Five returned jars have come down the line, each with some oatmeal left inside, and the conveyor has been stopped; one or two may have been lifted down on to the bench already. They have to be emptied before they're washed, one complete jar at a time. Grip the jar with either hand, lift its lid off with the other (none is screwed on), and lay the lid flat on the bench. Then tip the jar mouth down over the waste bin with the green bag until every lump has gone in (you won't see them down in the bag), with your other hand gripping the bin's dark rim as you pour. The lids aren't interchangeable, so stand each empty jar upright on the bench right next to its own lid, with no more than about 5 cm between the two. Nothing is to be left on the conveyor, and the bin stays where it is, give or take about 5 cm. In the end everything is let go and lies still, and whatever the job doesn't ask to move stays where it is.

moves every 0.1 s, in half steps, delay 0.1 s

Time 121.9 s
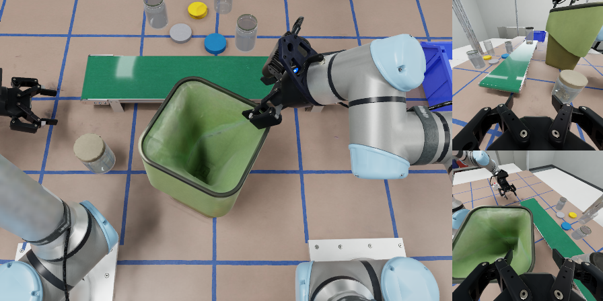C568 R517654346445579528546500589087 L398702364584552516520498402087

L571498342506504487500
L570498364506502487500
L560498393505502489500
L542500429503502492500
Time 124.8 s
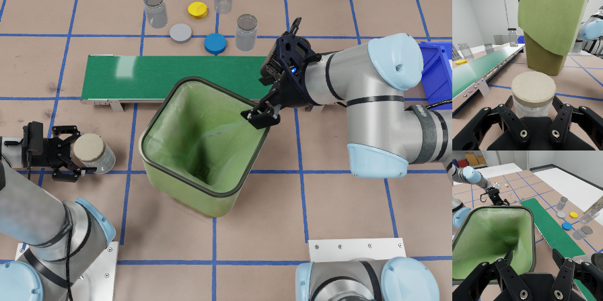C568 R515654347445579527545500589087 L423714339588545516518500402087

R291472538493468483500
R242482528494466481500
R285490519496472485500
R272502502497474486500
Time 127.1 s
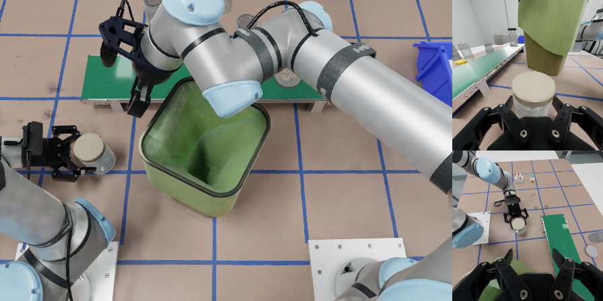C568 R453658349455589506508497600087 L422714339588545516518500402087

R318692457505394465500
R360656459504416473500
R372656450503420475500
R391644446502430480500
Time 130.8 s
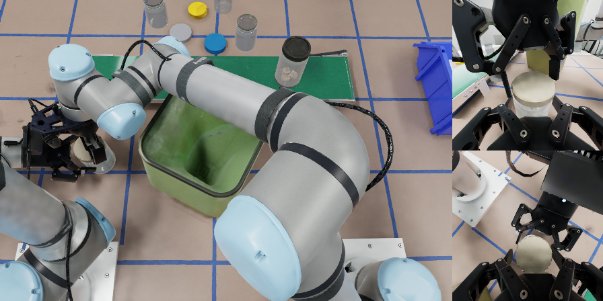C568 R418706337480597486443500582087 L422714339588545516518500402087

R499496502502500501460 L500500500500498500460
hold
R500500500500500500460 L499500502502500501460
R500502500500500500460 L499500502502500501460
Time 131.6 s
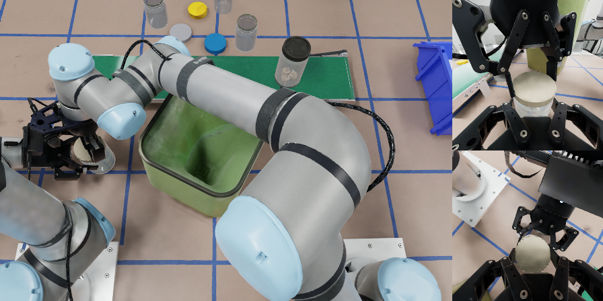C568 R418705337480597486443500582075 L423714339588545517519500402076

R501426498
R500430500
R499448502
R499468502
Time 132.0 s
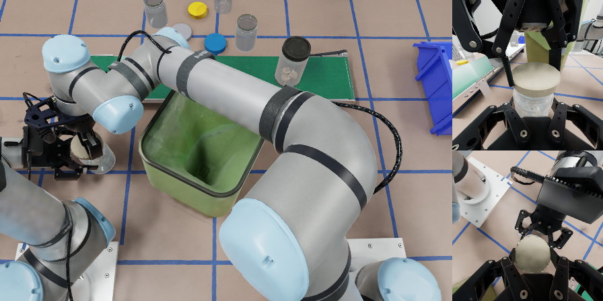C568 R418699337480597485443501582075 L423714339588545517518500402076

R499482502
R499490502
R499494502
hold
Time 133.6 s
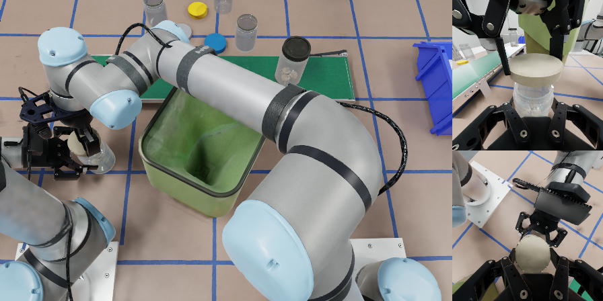C568 R418695338480597486443500582075 L422714339588545517518500402076

R498486623504550498490
R501482656504564498490
R505476689506576499490
R514472714506588499490
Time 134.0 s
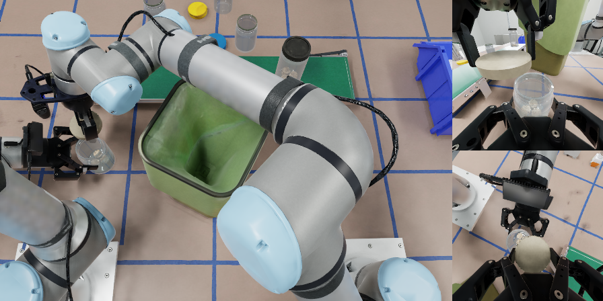C568 R417694351478597491459499591075 L422714339588545517518500402076

R525470734504596501490
R538468748505604503490
R551466757504610505490
R545474699504584505490
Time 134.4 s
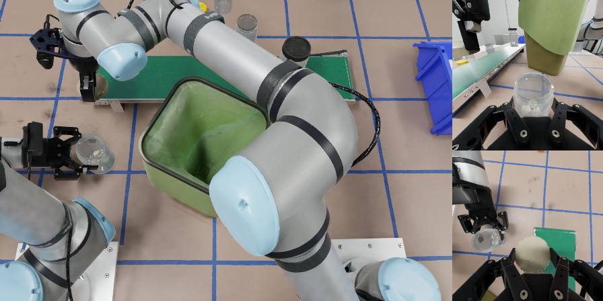C568 R420690378477597502497497600075 L422714339588545517518500402076

R555472699504586505490
R565472698504588508490
R577470712505594511490
R590468718506600512490
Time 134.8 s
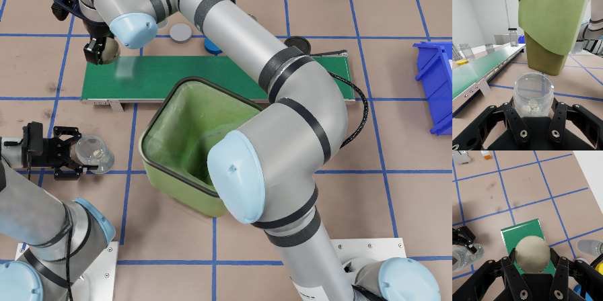C568 R426686403477597513534496594075 L422714339588545517518500402076

R597468711505598513490
R598470695505592513490
R596472674504584515490
R588476646505572513490
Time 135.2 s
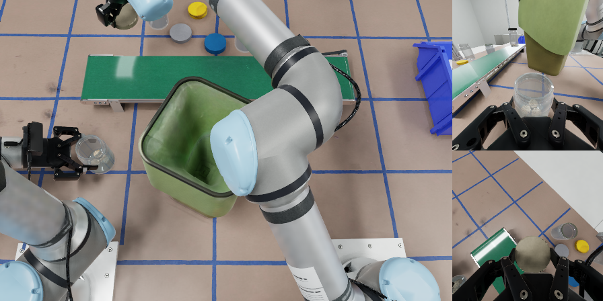C568 R437682428480595524568496573075 L422714339588545517518500402076

R574482617504558512490
R556488585503542509490
R536492554501528506490
R520496531501516503490
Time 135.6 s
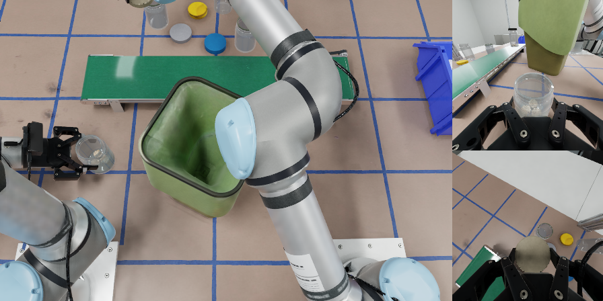C568 R446680443482593531585499553075 L422714339588545517518500402076

R510498517500508500490
R505502506
R502502504
hold
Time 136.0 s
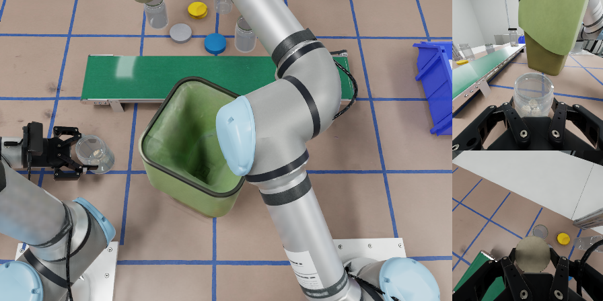C568 R448679446483593532587500549075 L422714339588545517518500402076

hold
R501516498499504502490
R503552492496516499490
R506604480490530500490
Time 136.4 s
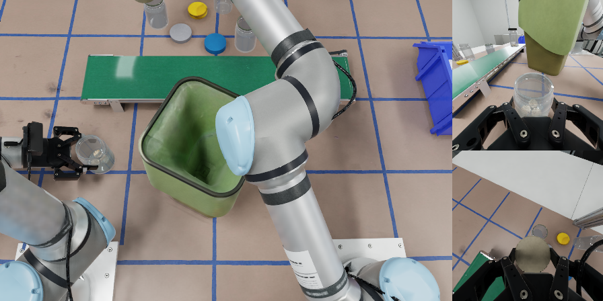C568 R448680446483593532588500548075 L422714339588545517518500402076

R511660466487546498490
R515706447482558497490
R522734433483566496490
R529736423485568494490
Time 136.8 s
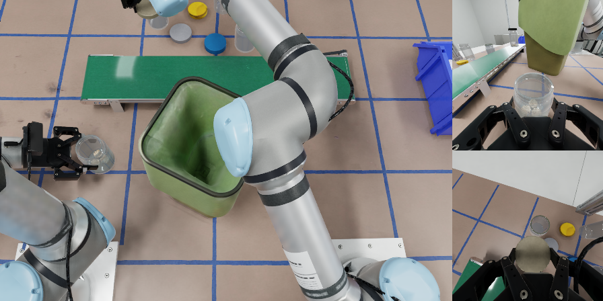C568 R449696444489595529595501533075 L422714339588545517518500402076

R532714422487564494490
R528668432491550496490
R520614450495534497490
R513568468497520498490
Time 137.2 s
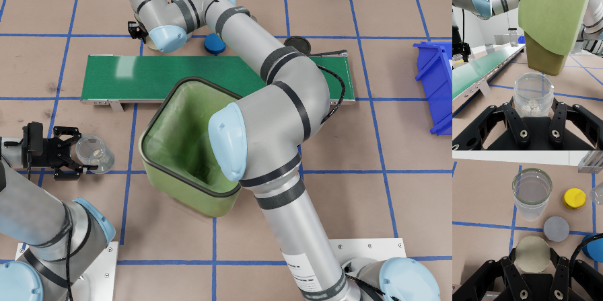C568 R453722435498597526600500507075 L422714339588545517518500402076

R505536482498510499490
R501518488
R498510492
R497506493
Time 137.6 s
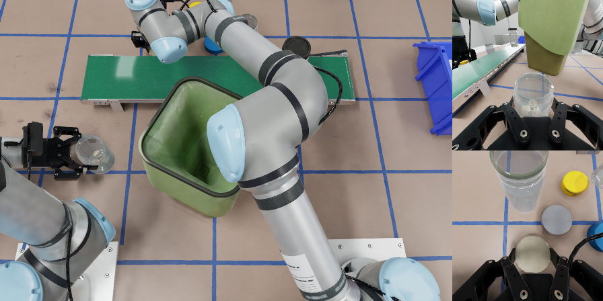C568 R454727433500597525600499500075 L422714339588545517518500402076

R498504496
hold
hold
hold
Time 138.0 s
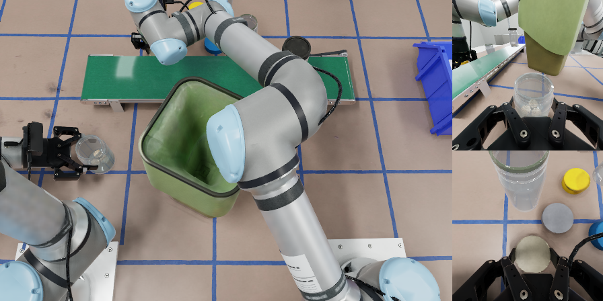C568 R454728432501597525600499500075 L422714339588545517518500402076

R500496500500500500514
R500496500500500500512
R500494500500500500512
R500494500500500500512
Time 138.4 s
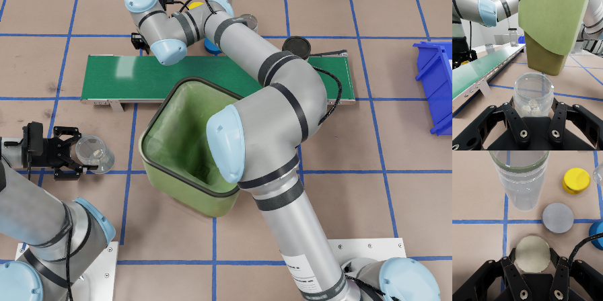C568 R454728432501597525600499500075 L422714339588545517518500402076

R500482500500500500512
R500470500
R499458502
R499452502
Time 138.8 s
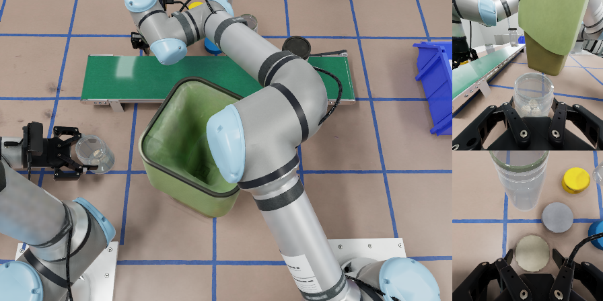C568 R454728432501597524600499500087 L422714339588545517518500402076

R498460503
R499470502
R501478503
R501484503
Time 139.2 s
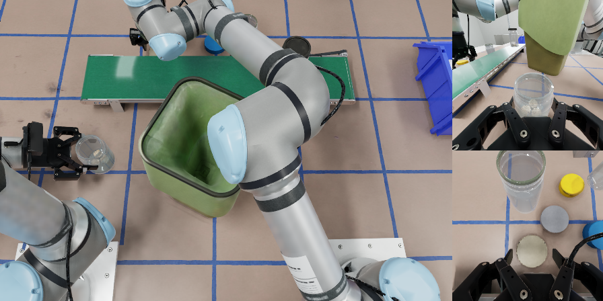C568 R454724432501597524600499500087 L422714339588545517518500402076

R501488503
R501490503
R501492503
R501494503
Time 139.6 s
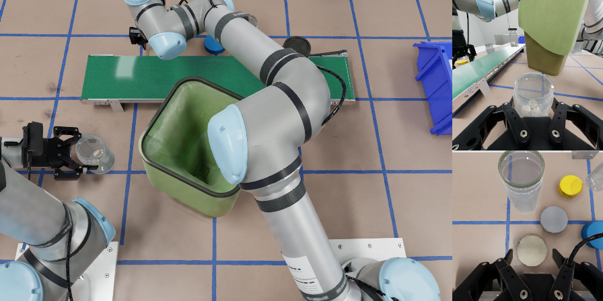C568 R454723432501597524600499500087 L422714339588545517518500402076

R499496502
hold
hold
hold
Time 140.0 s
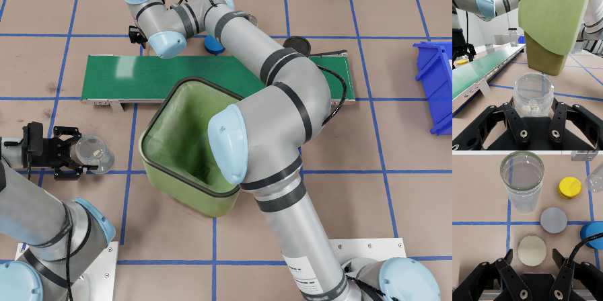C568 R454722432500597525600499500087 L422714339588545517518500402076

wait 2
R504496498500498500500
R513472495499492502500
R529436486499482504500
R547394474500472507500
R567352459502462511500
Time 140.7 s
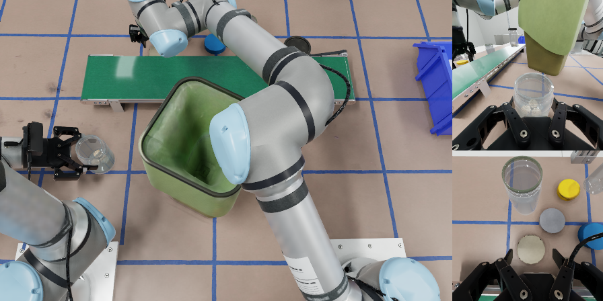C568 R455719431499597524600500503087 L422714339588545517518500402076

R587318438504450515500
R605294412507442517500
R586336426507452515500
R596330404510448514500
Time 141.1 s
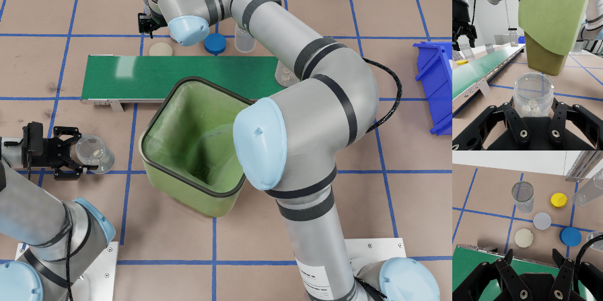C568 R464698425489596524597506522087 L422714339588545517518500402076

R603328379514444515500
R617320350520436516500
R593360372517448514500
R598366351521444515500
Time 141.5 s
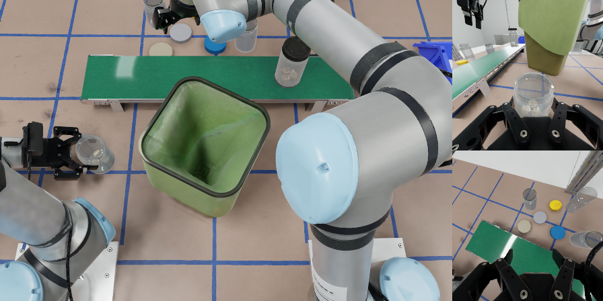C568 R476677412477594525589510544087 L422714339588545517518500402076

R594380336524442514500
R596388316529438515500
R594400305532438513500
R585420308535442512500
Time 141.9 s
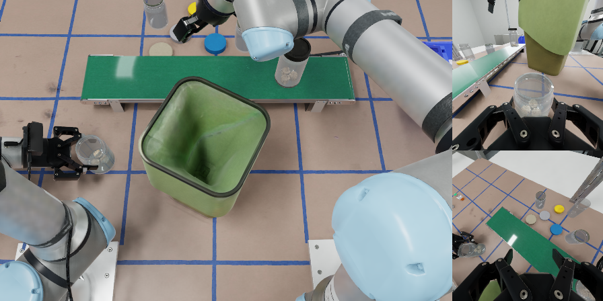C568 R488662394465590527576510564087 L422714339588545517518500402076

R570442325532448510500
R555462353529458508500
R538478390523470506500
R523488428514480505500
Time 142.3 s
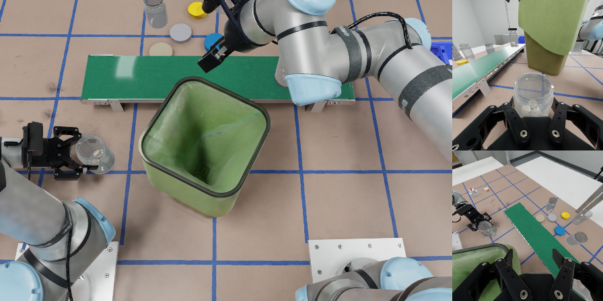C568 R497653373455584530559503580087 L422714339588545517518500402076

R514496459508488503500
R508500479504494501500
R504502491
R502502494
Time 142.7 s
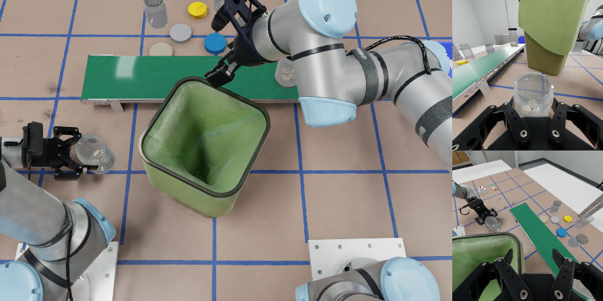C568 R499652366452582531554500584087 L422714339588545517518500402076

hold
hold
hold
R525514478499496502500
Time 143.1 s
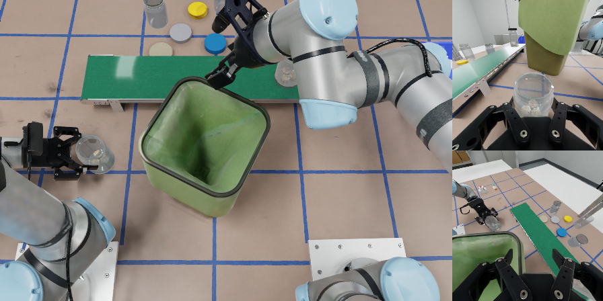C568 R499652365452582531554500584087 L422714339588545517518500402076

R571540430501490506500
R606570382503482509500
R610580367505482511500
R584566393506486509500
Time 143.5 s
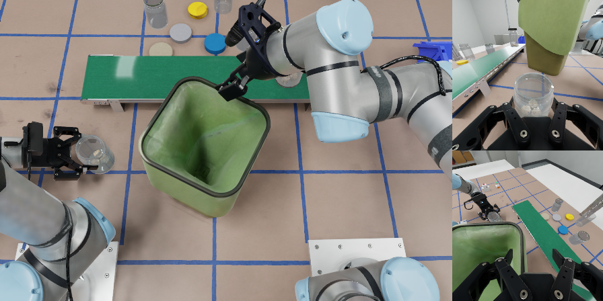C568 R506656359449581530551500586087 L422714339588545517518500402076

R553546427504490508500
R527526461502494504500
R513514482
R506506492
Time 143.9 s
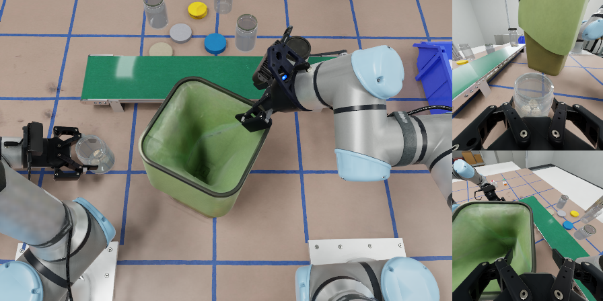C568 R514662348445579529546499589087 L422714339588545517518500402076

R502502497
hold
hold
hold
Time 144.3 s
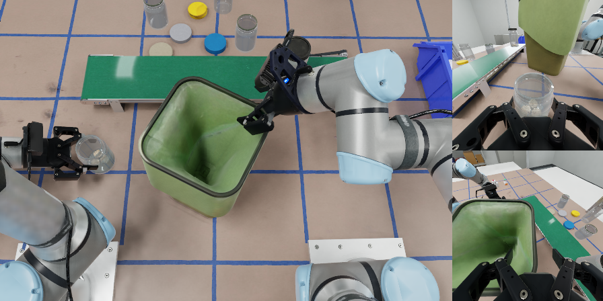C568 R515663347445579528546500589087 L422714339588545517518500402076

hold
R499498502500502500460
R499498502500502500460
R499498502500502500460
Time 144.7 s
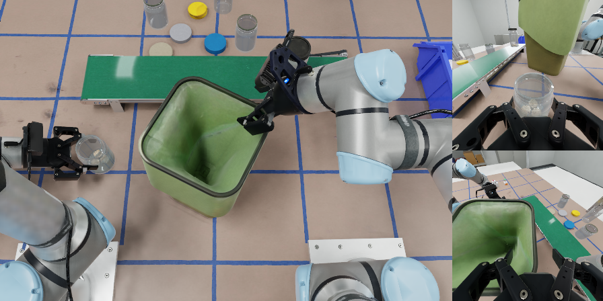C568 R515663347445579528546500589087 L422714339588545517518500402076

hold
R499498502500500500460
R500500500500500500460
R500500500500498500460
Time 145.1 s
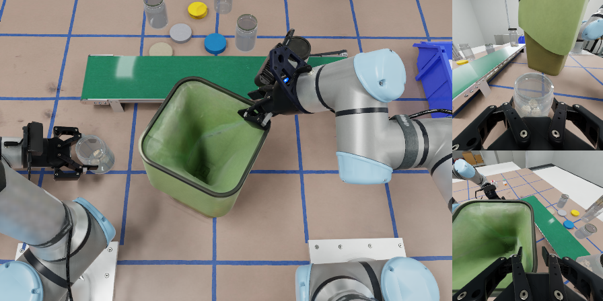C568 R515662347445579529546500589047 L422714339588545517518500402076

R500500500500498500460
R500502500500498500460
R500502500500500500472
R500502500500500500486 L499494502499502502490
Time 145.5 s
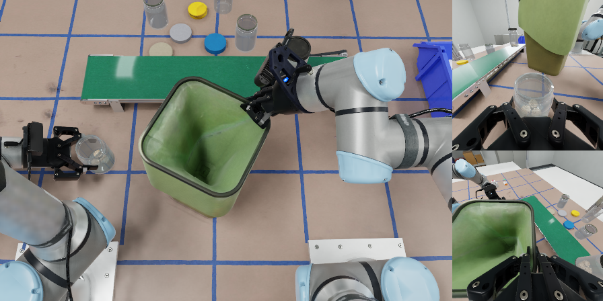C568 R514662347445579528546500589010 L422714339588545517518500402076

R500500500500500500492 L502478508499506502490
R500500500500500500494 L503452517499514502490
R500500500500500500494 L509418528498520503490
R500500500500500500494 L519380535499528504490
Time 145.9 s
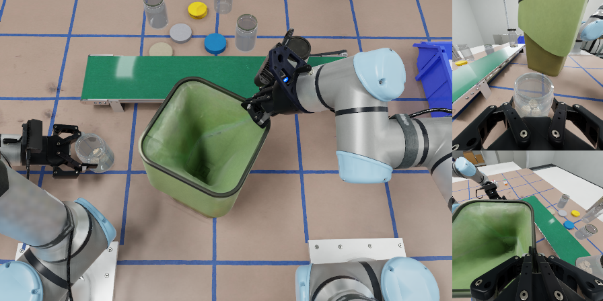C568 R514662347445579528546500589006 L423712340588546514516500401076

L537340538498534506490
L557302534500540507490
L580268521500544507490
L570312512501536506490
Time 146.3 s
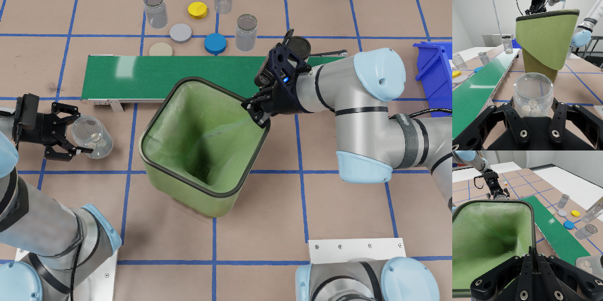C568 R514662347445579528546500589006 L426695345588548503503500400076

L586296496501536506490
L599286476501538506490
L614268455500540507490
L593314457501530506490
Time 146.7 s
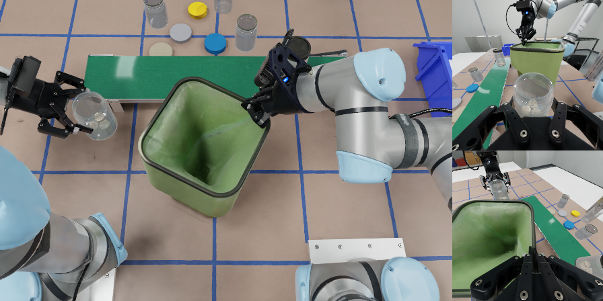C568 R514662347445579528546500589006 L436670345586550489487500401076

L597316441501530506490
L591330432501526506490
L583346429501524506490
L568376437501520503490
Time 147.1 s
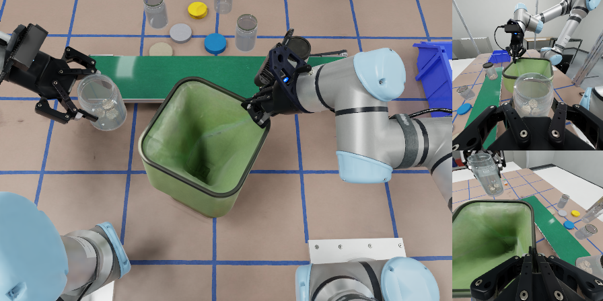C568 R514662347445579528546500589006 L448647339583552478474500403076

L546414454501514503490
L528448471502508501490
L516472484
L507486493
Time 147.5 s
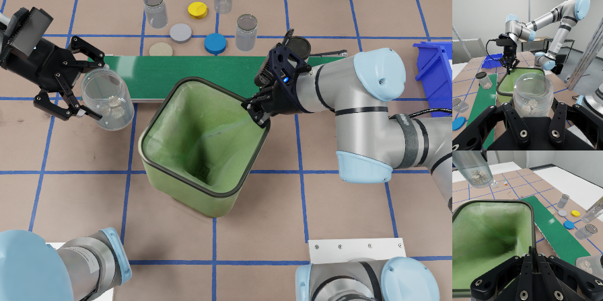C568 R514662347445579528546500589006 L454635333580553473468500405076

L505494496
L501496498
hold
hold
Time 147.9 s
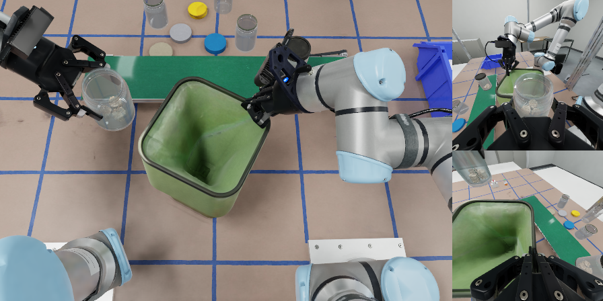C568 R514662347445579528546500589006 L455634332580553473468500405076

L519498496497506493490
L573494482492520480490
L643488463485538463490
L707484437474552446490
L747482411466558440490
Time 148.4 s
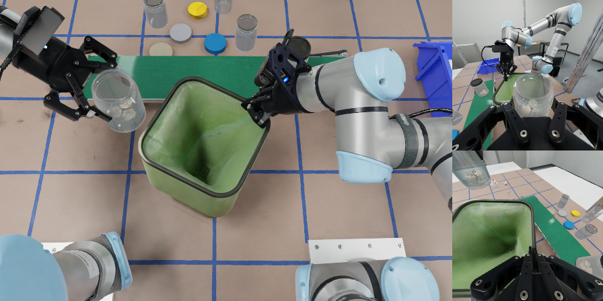C568 R514662347445579528546500589006 L462633330582546465461501408076

L702488423473546452490
L691492418470542459490
L648498430476530471490
L603500450482522480490
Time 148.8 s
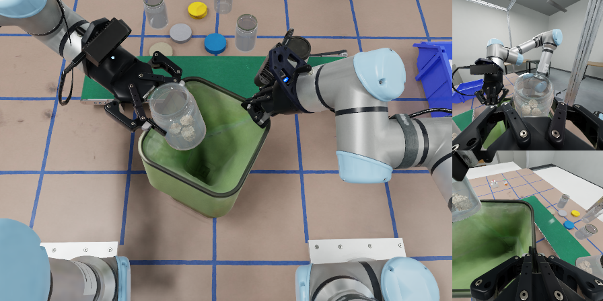C568 R514662347445579528546500589006 L488631321580523444442501418076

L564502467489514488490
L534502482493506493490
L516502491
L507502497
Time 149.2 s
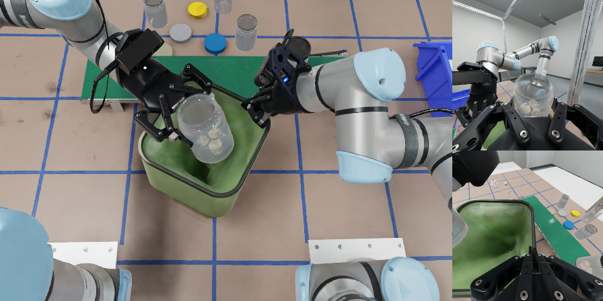C568 R514662347445579528546500589006 L498631316577515437437500423076

L503502499
hold
hold
hold
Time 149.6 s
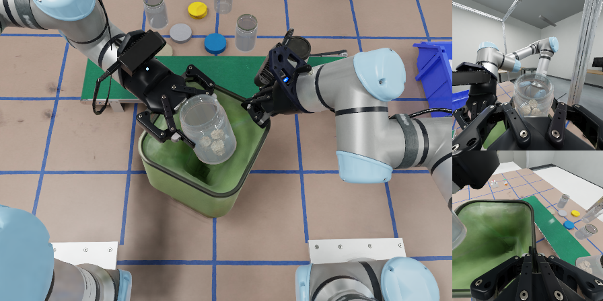C568 R514662347445579528546500589006 L499631316577514437437500423076

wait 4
L500500500468494529490
L500500500434488556490
L500500500403484581490
L500498500381480598490
L501498498370478607490
